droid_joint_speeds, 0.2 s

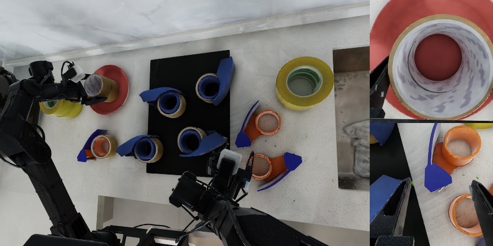R joints 61 106 -42 -2 -66 69, 267 -140 123, 72 -27 -64, -35 -94 -1, 65. L joints 15 139 -135 55 -34 66, 518 368 71, 27 -45 -85, -84 -55 2, 100. Camera 277 -211 719, 12 34 -93, -3 -94 -34

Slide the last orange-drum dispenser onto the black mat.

[0.00, 0.00, 0.00, 0.00, 0.00, 0.00, 0.35, 0.03, -0.04, 0.01, 0.05, -0.02, 0.03, 0.00]
